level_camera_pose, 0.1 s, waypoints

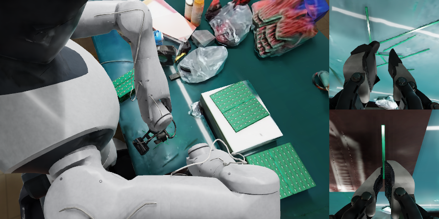R 126 942 175, 0 100 0, -35 0 94, 2. L -27 925 339, 0 100 1, -62 -1 79, 10. Camera 968, 0 89 46, 100 0 0
R532735294500600500465500594002 L493731335500600501438499579010

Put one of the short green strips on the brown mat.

R532736293500600500465500594000 L494732333500600501438499578011
